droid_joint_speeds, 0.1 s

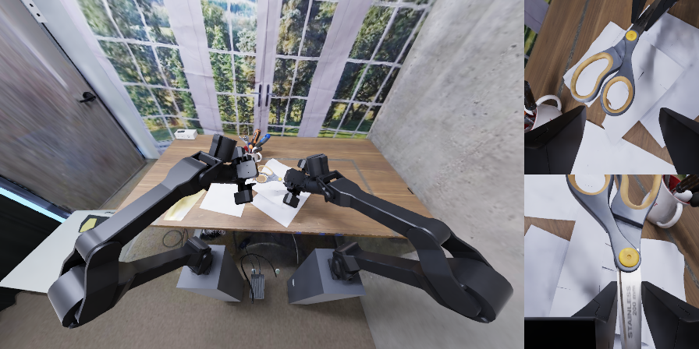R joints 27 64 39 -12 -12 -43, 286 -63 148, 59 54 -60, 80 -38 45, 14. L joints -30 57 56 -41 10 53, 245 76 222, 54 -51 -66, -83 -21 -52, 49. Camera -121 29 626, 68 2 -73, 3 -100 0

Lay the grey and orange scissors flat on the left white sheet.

[0.47, -0.30, -0.09, -0.04, -0.02, -0.32, 1.00, -0.39, 0.10, -0.06, 0.08, 0.08, 0.60, 0.42]
